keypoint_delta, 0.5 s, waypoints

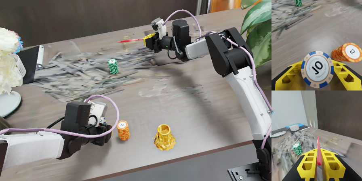R -8 569 900, -84 9 53, 54 8 84, 7. L -181 648 479, 23 70 68, 94 0 -33, 39. Camera 701, -7 70 71, 100 9 0

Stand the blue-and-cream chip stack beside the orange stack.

R540374389540557539539556521 L499527500461504508535504482
